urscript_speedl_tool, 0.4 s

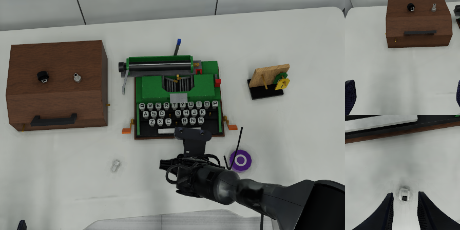R 47 888 224, 5 94 34, 99 -1 -12, 23. L -324 701 55, -6 55 83, 100 3 6, 100. Camera 946, 0 93 37, 100 0 0

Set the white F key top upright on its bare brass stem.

speedl(in_tool([-0.017, -0.003, 0.044, -0.08, -0.02, 0.26]), a=5) # right
rq_move(201) # right
speedl(in_tool([0.000, 0.000, 0.000, 0.00, 0.00, 0.00]), a=5) # left
rq_move(0) # left
